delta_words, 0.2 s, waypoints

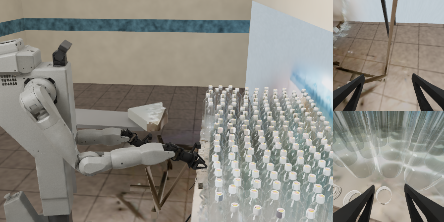R 209 946 1729, 89 45 10, 11 0 -99, 56. L -103 1090 2167, 75 64 16, 9 13 -99, 89. Base. Camera 992, 0 34 94, 100 0 0

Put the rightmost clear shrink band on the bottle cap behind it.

R down 14 away 10 ccw 1 close 1 L close 1 B500500500
